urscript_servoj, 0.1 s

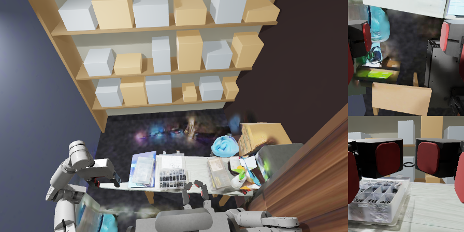R joints -76 113 82 54 3 -139 -17, 370 -103 116, 97 12 20, 13 -99 -3, 2. L joints -148 -62 126 -113 -73 133 -65, 376 428 144, -1 0 -100, -4 -100 0, 106. Camera -47 22 1266, 65 -3 -76, -7 -100 -2
servoj([-1.3249, 1.9734, 1.4350, 0.9428, 0.0608, -2.4188, -0.2956]) # right
rq_move(250) # right
servoj([-2.5835, -1.0899, 2.2005, -1.9635, -1.2662, 2.3263, -1.1302]) # left
rq_move(0) # left

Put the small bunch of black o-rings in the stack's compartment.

servoj([-1.2400, 1.9768, 1.4831, 1.0083, 0.0107, -2.3278, -0.3336]) # right
rq_move(252) # right
